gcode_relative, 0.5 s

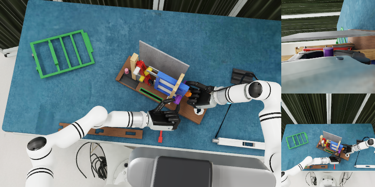R 468 -133 139, 52 85 -5, -7 -1 -100, 17, tips -9 82 131, -8 123 137, -15 90 84, -33 89 79, -52 94 76. L 396 -103 137, 80 -54 25, -30 -73 -62, 16, tips -7 73 133, -5 114 140, 6 84 87, 23 85 82, 42 91 79. Camera 202 15 1118, 21 2 -98, 10 -99 0

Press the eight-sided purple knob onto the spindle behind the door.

T1 G91 G1 X-3.7 Y1.9 Z-0.1 A1.9 B-0.2 C0.6 S0.0
T2 G91 G1 X0.7 Y-1.1 Z0.1 A0.0 B0.0 C0.0 S0.0
